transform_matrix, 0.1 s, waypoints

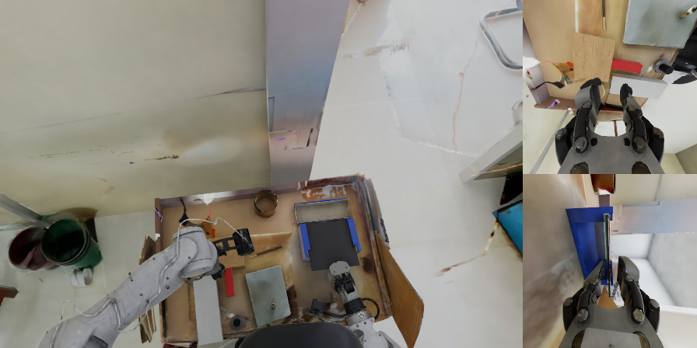R 351 -216 80, 96 26 -11, 11 0 99, 23. L 375 132 151, 4 -16 -99, -97 -24 0, 31. Camera 185 26 1280, 38 -3 -93, -8 -100 0
right matrix: -0.255 0.110 0.961 0.351 0.966 -0.004 0.257 -0.216 0.033 0.994 -0.105 0.080; gripper: 0.023
left matrix: 0.240 -0.970 0.038 0.375 -0.956 -0.243 -0.163 0.132 0.167 0.003 -0.986 0.151; gripper: 0.031

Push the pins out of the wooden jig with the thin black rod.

right matrix: -0.256 0.116 0.960 0.324 0.967 0.013 0.256 -0.224 0.017 0.993 -0.115 0.083; gripper: 0.024
left matrix: 0.233 -0.972 0.043 0.375 -0.958 -0.237 -0.163 0.131 0.169 -0.004 -0.986 0.151
